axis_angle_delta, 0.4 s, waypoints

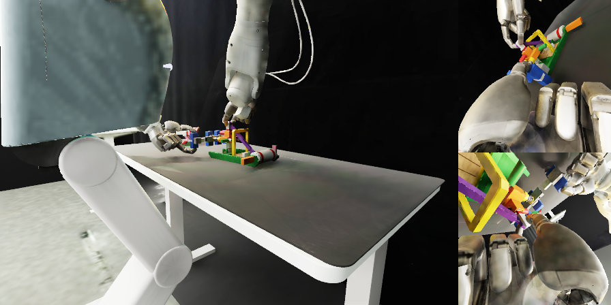R 463 38 132, -9 61 -79, -99 -15 0, 18, tips -35 -83 199, -31 -104 198, -18 -75 101, 2 -78 93, 20 -85 82. L 340 104 72, 60 -80 2, -2 -4 -100, 58, tips -53 68 199, -54 138 199, -21 77 100, 0 79 94, 18 86 83. Camera -139 -683 200, 63 75 -19, 77 -64 0

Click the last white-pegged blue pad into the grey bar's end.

right gripper: 0.6; thumb: 0.1 -0.2 -0.1; index: 0.0 0.1 -0.1; ring: 0.0 0.0 0.0
left position: 0.4 0.1 0.0; rotation: -0.35 -0.62 -0.70 0.7; gripper: 1.4; index: 0.0 0.0 0.0
